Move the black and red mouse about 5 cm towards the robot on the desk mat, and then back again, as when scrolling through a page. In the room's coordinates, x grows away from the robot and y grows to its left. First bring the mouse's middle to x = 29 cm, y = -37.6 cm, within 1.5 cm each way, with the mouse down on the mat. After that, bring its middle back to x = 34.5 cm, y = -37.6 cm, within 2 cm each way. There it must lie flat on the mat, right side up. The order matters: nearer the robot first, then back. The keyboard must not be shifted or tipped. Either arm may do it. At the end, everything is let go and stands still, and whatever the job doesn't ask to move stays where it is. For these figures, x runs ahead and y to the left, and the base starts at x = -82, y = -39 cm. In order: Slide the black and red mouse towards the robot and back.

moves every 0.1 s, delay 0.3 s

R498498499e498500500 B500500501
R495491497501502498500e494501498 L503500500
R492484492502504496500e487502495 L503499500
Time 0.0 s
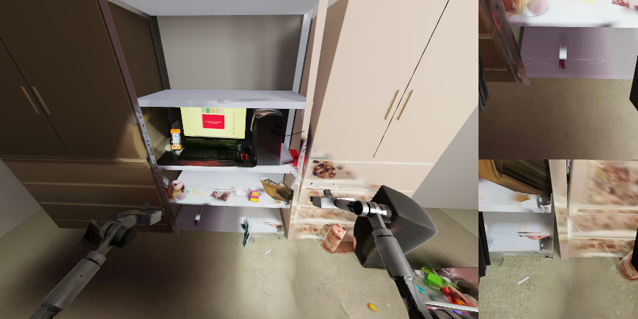C530 R607652409503562579600499497072e607623280 L392665400502560580600501497072e387627268 E500530

R491475488502506496500e482503493 L504499500
R492468484503509496500e478503492 L504500500
R495460481506511496500e475502490 L504500500
R500456477507514498500e474502488 L504500501
R505454473508516499500e475501489 L504499501
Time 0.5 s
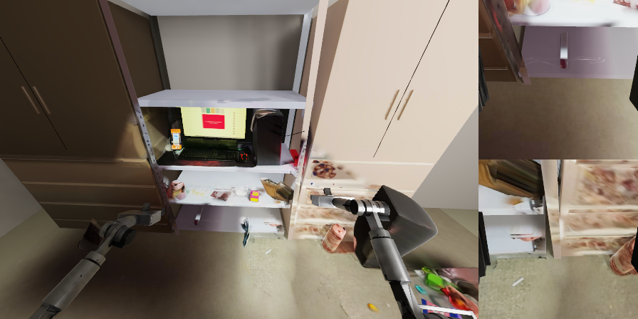C530 R605645404512560579599495488072e601624278 L392665400502561580600501497072e387627268 E500530

R508455472508515500500e478500489 L504499500
R509461473508514502500e481499491 L504500500
R509470478507512502500e485499493 L504500500
R505482486504507501500e491499496 L504499500
R501492495e497500499 L504499501
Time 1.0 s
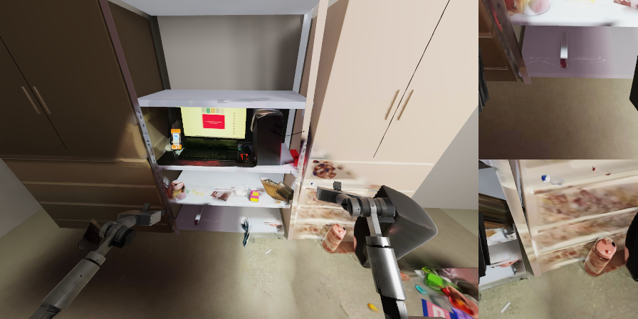C530 R606625392533552579593496464072e589625273 L392665400502561580600501497072e387627268 E500530

R500497500 L504500501
R500498501 L504500500
R500498501 L504500500
R500498501 L503499500
R500497501 L504499500
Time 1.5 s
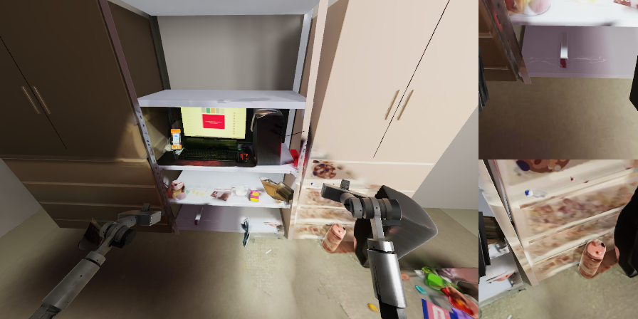C530 R609617386541548578588501453072e585625271 L392665400502561580600501497072e387627268 E500530

L504500501
L504500501
L504499500
L504499500
L504500500
L504500500
L504499500
L504500500
L503500501 B505500505
L504499501 B510501510
L504499500 B515501514
L504500500 B518502516
L504500500 B519502517
L504500500 B519503517
L504499501 B519503517
L504499501 B519503517
L504499500 B519503517
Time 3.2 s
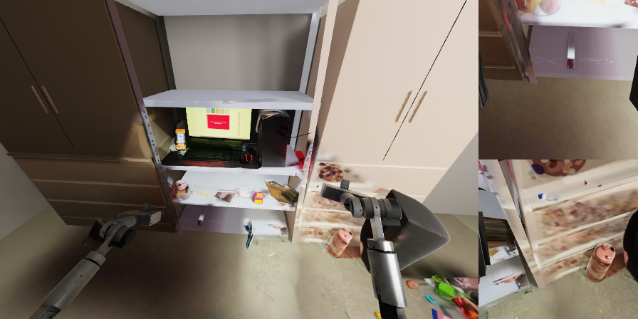C530 R609617386541547578588501453072e585625271 L392665400502561579600501497072e387627268 E500530

L504500500 B518503517
L504500500 B518503517
L504500500 B518503518
L504500501 B519503518
L504499501 B519503518
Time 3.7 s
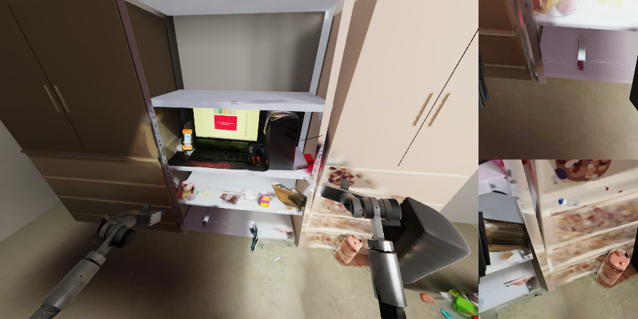C530 R609617386541547578588501453072e585625271 L392665400502561579600501497072e387627268 E500530

L504499500 B519503517
L503500500 B519503517
L503500500 B519503517
L504500500 B519503517
L505499501 B519503517
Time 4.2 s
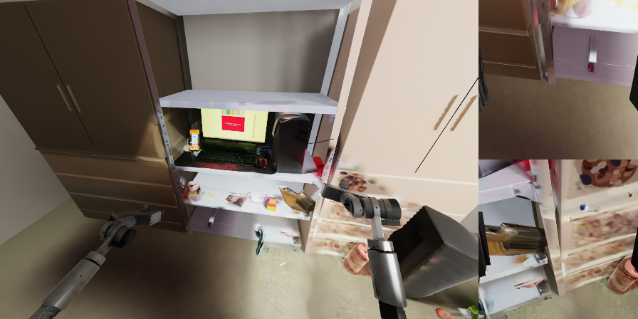C530 R609617386541547578588501453072e585625271 L392665400502561579600501497072e387627268 E500530

L504499501 B519503518
L504500500 B519503518
L504500500 B519503518
L504499500 B519503518
L504499500 B519503517
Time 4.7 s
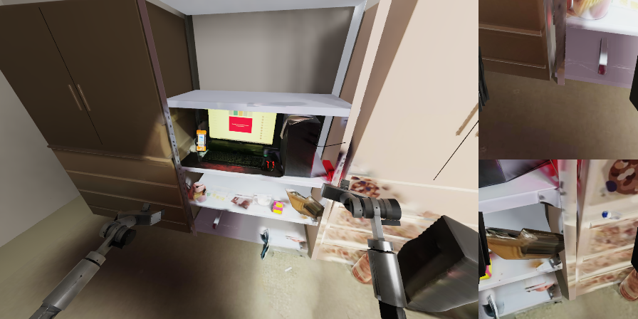C530 R609617386541547578588501453072e585625271 L392665400502561580600501497072e387627268 E500530

L504500500 B519503517
L504500501 B519503517
L504500501 B519503517
L504499500 B519503518
L504499500 B519503518
